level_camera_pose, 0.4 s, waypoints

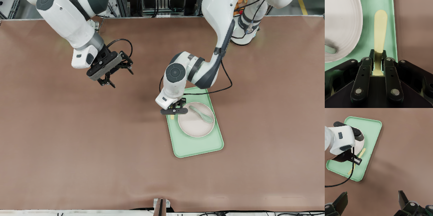R -173 631 349, 37 92 -17, -82 23 -53, 86. L 36 873 324, 1 100 1, -100 1 -4, 13. Camera 937, -2 94 34, 100 2 0
R457658337537592483418523447086 L509718331501600501400501496013

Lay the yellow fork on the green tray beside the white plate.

L508730330501600500400501499000
